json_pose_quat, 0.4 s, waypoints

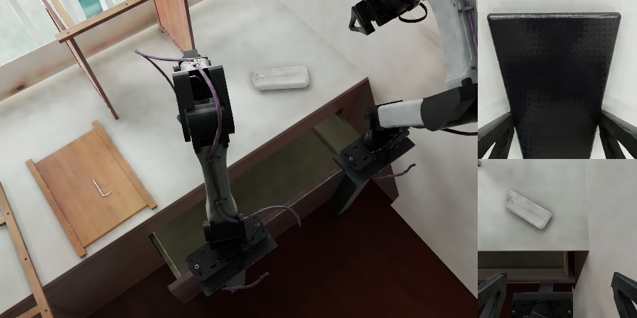R 188 -289 318, 46 -2 -89, 0 -100 2, 90. L 325 96 11, -5 0 -100, -1 -100 0, 72. Camera -205 355 1013, 35 -25 -90, -58 -81 0
{"right": {"position": [0.188, -0.289, 0.318], "rotation": [0.009, 0.972, 0.003, 0.235], "gripper": 0.090}, "left": {"position": [0.325, 0.096, 0.011], "rotation": [0.002, 1.000, -0.004, -0.025], "gripper": 0.072}}

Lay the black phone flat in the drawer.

{"left": {"position": [0.330, 0.095, 0.069], "rotation": [0.004, 1.000, -0.004, -0.017], "gripper": 0.061}}
